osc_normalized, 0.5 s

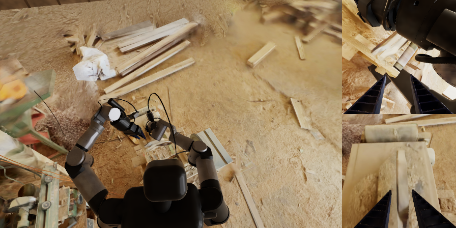R 600 58 32, 63 26 -74, 38 -93 0, 40. L 422 109 192, -9 -51 -85, -32 -80 51, 46. Camera -117 -41 1228, 56 -3 -83, -8 -100 -2

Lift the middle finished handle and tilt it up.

[0.009, 0.004, 0.113, 0.022, -0.009, 0.000, 1.00, 0.066, -0.049, -0.030, -0.209, 0.025, 0.495, 0.10]
